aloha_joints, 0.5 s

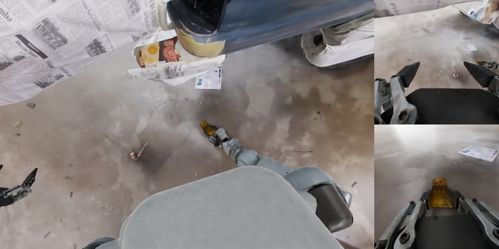R joints -79 58 -6 72 23 16 3, 337 -183 9, 76 33 -55, 40 -92 0, 45. L joints 135 -52 -111 -121 -51 33 52, 297 457 523, 74 -31 -59, -38 -93 0, 101. Camera 109 8 1191, 23 -7 -97, -30 -95 0
[2.361, -0.901, -1.940, -2.120, -0.896, 0.584, 0.909, 1.00, -1.382, 1.010, -0.104, 1.264, 0.405, 0.282, 0.059, 0.44]

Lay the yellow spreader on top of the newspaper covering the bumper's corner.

[2.361, -0.901, -1.940, -2.120, -0.896, 0.584, 0.909, 1.00, -1.426, 0.963, -0.088, 1.373, 0.417, 0.237, 0.084, 0.37]
